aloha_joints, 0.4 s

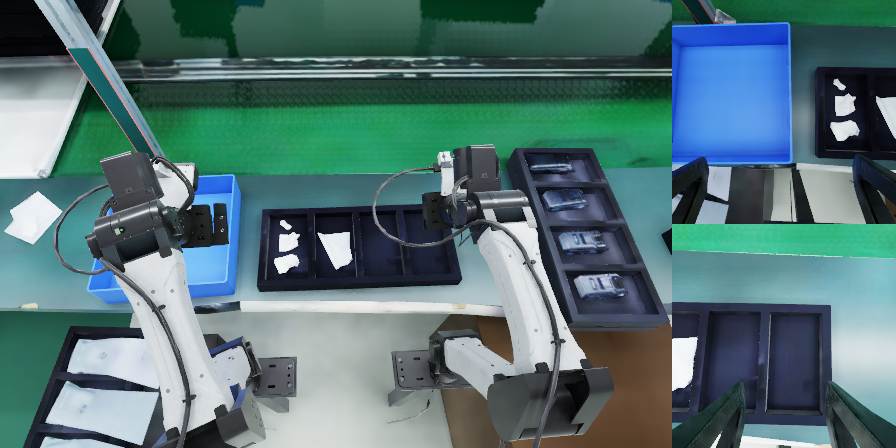R joints 2 62 63 -57 0 0, 275 -202 214, 55 1 -83, 3 -100 1, 55. L joints 22 59 79 -78 9 17, 218 266 284, 55 4 -83, 4 -100 -3, 98. Camera -127 36 859, 50 -3 -86, -5 -100 1
[0.381, 1.036, 1.383, -1.354, 0.165, 0.299, 1.00, 0.036, 1.090, 1.100, -1.000, 0.005, -0.004, 0.56]

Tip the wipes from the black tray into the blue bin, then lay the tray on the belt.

[0.591, 0.881, 1.240, -1.322, 0.322, 0.469, 1.00, 0.176, 1.010, 0.797, -0.727, 0.109, 0.137, 0.55]
